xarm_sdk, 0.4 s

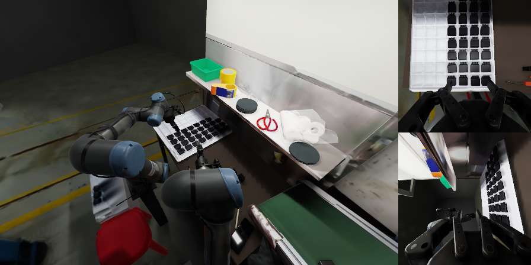R 387 195 253, 39 92 0, -1 0 -100, 40. L 358 458 192, 28 1 -96, 4 -100 0, 88. Camera 74 -312 972, 37 59 -71, 85 -53 0
right.set_servo_cartesian([387.4, 195.1, 253.0, -89.9, 0.4, -22.8])
right.set_gripper_position(384)
left.set_servo_cartesian([358.4, 458.4, 191.6, 179.8, -16.1, 2.5])
left.set_gripper_position(850)

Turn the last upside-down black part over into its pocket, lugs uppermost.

finish()
